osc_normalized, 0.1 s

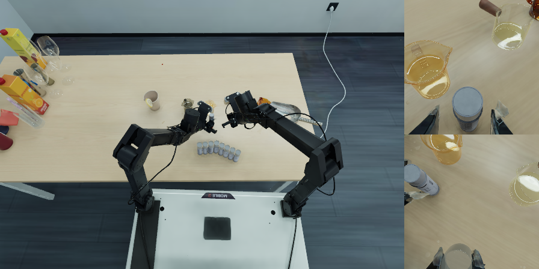R 361 -68 134, 46 27 -85, 50 -87 -1, 24. L 396 39 75, 68 -52 -51, -60 -80 1, 43. Camera -159 45 957, 47 3 -88, 3 -100 -1

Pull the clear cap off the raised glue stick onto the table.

[0.000, -0.005, -0.002, -0.003, -0.006, -0.035, 1.00, -0.020, 0.047, 0.050, 0.013, 0.016, -0.035, -0.01]
